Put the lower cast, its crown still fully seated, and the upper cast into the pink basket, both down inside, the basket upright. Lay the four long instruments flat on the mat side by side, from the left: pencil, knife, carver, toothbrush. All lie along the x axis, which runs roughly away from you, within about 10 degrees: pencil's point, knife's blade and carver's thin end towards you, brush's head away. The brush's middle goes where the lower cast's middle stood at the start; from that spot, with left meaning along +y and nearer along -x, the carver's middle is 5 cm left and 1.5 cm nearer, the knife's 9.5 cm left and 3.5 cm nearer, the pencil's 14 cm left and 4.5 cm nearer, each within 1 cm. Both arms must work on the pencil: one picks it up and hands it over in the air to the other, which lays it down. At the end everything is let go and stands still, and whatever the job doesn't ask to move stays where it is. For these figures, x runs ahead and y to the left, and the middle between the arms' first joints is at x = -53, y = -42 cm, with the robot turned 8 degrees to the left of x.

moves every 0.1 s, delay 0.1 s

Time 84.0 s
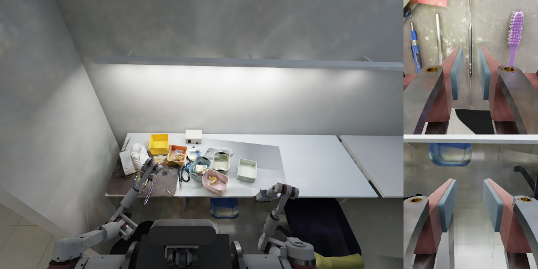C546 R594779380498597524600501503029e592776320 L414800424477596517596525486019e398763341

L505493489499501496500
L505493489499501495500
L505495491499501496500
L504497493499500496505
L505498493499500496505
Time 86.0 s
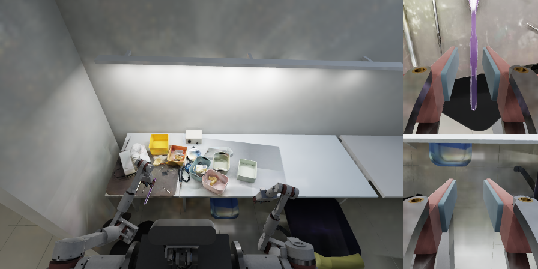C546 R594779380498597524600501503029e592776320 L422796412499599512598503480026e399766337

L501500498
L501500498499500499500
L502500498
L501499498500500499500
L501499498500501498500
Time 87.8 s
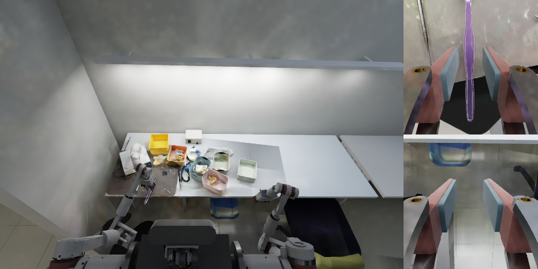C546 R594779380498597524600501503029e592776320 L422804410503599511598499480026e397770332

L500509500
L499509500
L500505500499500500474
L500501500500500500474
L500500500500500500485
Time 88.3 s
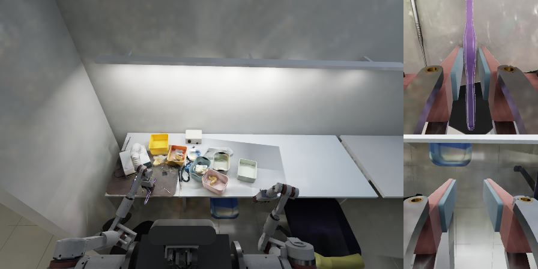C546 R594779380498597524600501503029e592776320 L422807410503599510598500480013e397771330

L500499500500500500490
L500498499500500500490
L500499500500500500490
L500494500
L500488500
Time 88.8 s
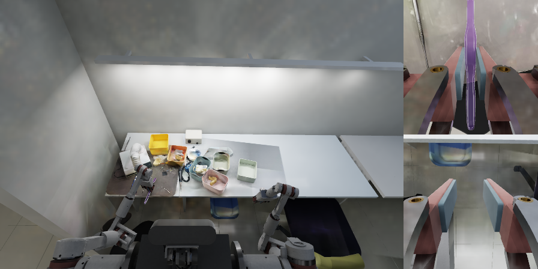C546 R594779380498597524600501503029e592776320 L422807410502599510598500480011e397771331

L500485501
L500490501
L501490501
L500488500
L500488501
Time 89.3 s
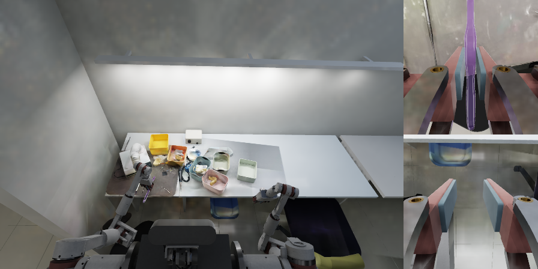C546 R594779380498597524600501503029e592776320 L421801410502600510598500479011e397769333

L500493501
L501498500
hold
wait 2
L503499512501498500490e495493509
L508498536501494500490e486478528
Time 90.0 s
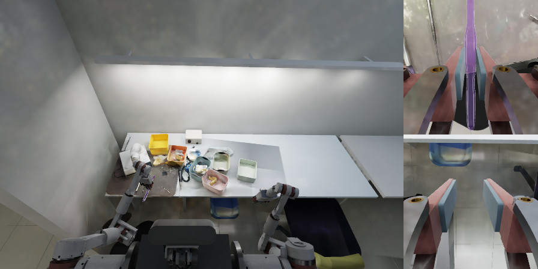C546 R594779380498597524600501503029e592776320 L422798411502599510598500480011e397767336

L507495551500490501490e480464542
L500495541500490501490e483467535
L497496519500495501490e491484515
L498498504
hold
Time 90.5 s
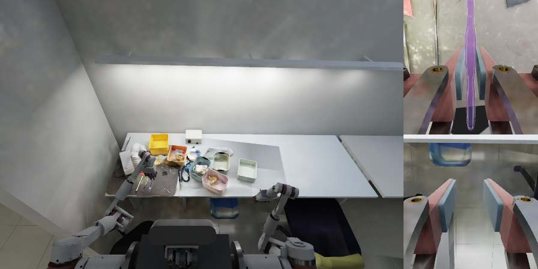C546 R594779380498597524600501503029e592776320 L425797427501599511600500492011e391756348

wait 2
L500506500
L499512499
L499514499
L499513499
L499512499
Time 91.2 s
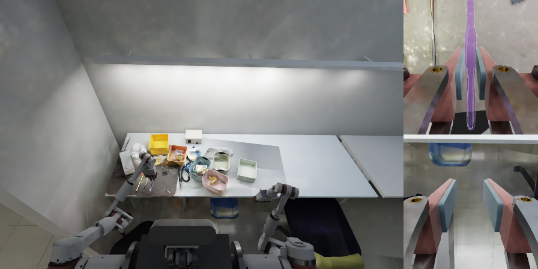C546 R594779380498597524600501503029e592776320 L424801427501599511600500493011e391757347

L499513499
L500514499
L500514499
L500509499
L500503500500501500514
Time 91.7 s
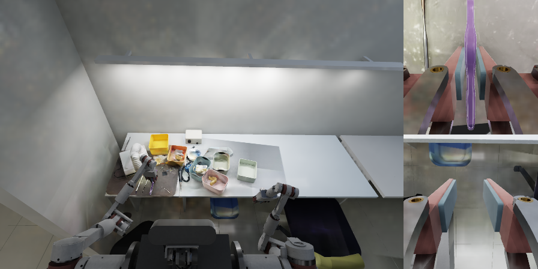C546 R594779380498597524600501503029e592776320 L424807427501599511600500493011e390759345

L500501500500501500514
L499501499500500500512
hold
hold
hold
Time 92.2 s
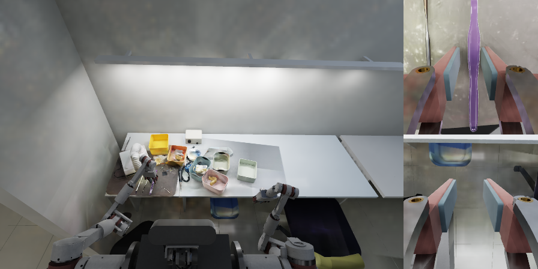C546 R594779380498597524600501503029e592776320 L424808427501599511600500493023e390759345

hold
L500494500500500500509
L501488500500500500509
L500485501500500500506
L500485501
L500491501
L500491501500500500540
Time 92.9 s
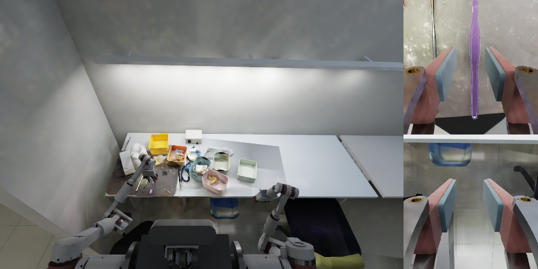C546 R594779380498597524600501503029e592776320 L423803426500599510600501492031e390758346

L500487500500500500540
L501485501501500500529
L501488501501500500510
L500494501
hold
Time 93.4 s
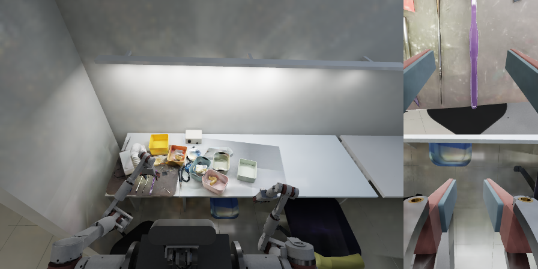C546 R594779380498597524600501503029e592776320 L423798427500599511600501492071e390757348

hold
hold
L502500503e500498502
L508502509500503499500e501493507
L514503517499506499500e501486514
L518504525499508499500e501478520
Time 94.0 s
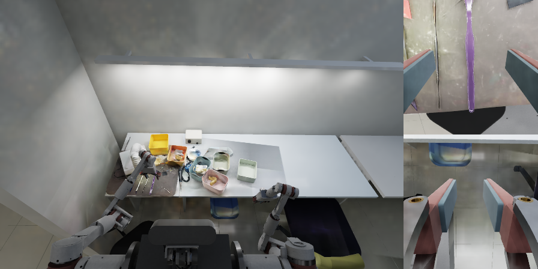C546 R594779380498597524600501503029e592776320 L425798429501599510599500490071e390754350

L520504531500509499500e501472523
L518504534501509500500e502468525
L513503536501507500500e502463526
L506502538501506500500e502459526
L498499540502504500500e503457524
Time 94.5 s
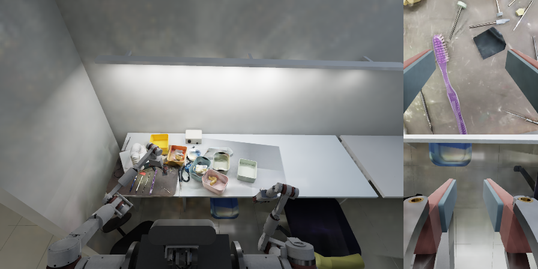C546 R594779380498597524600501503029e592776320 L435801446505599510597498475071e391738362

L491495540503502500500e503458521
L485492539503500500500e504459518
L481490536504499501500e504462515
L480488531504498501500e503469511
L482490523503498501500e502476508
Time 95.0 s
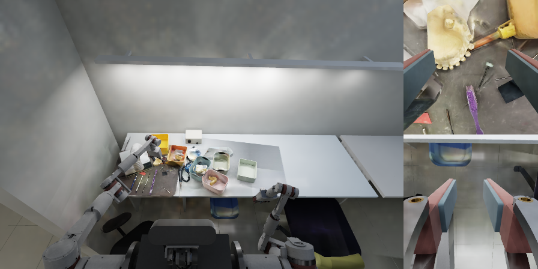C546 R594779380498597524600501503029e592776320 L429799466506599515596499472071e392719372

L489493514e501485504
L495497506e500494502
L500499501
hold
hold
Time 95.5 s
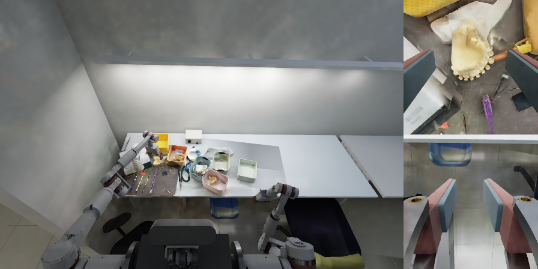C546 R594779380498597524600501503029e592776320 L425796471505598518596500474071e393713374

hold
hold
L500506500
L500511500
L500514500
L501514499
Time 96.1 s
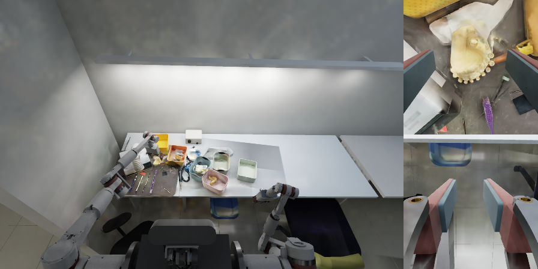C546 R594779380498597524600501503029e592776320 L425799471505598518597500474071e394713374

L501514499e503509497
L500514499
L502509499
L500509500
L500511500
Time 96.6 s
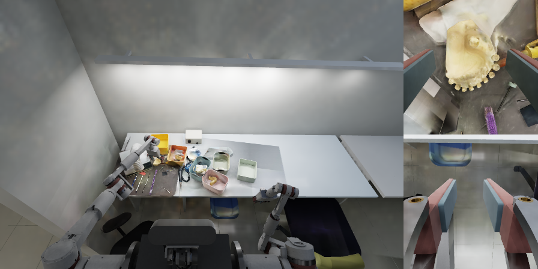C546 R594779380498597524600501503029e592776320 L425805471505598518597500474071e397715373

L501513499e503506498
L501513499
L501508499500500500471
L500502500500500500471
L499500499500499500476
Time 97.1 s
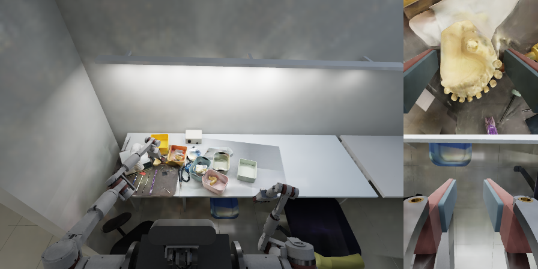C546 R594779380498597524600501503029e592776320 L427808472505598519596500472061e400716373

L500500500500500500486
L500500500500500500487
L499502501500499500488
L499502500
hold
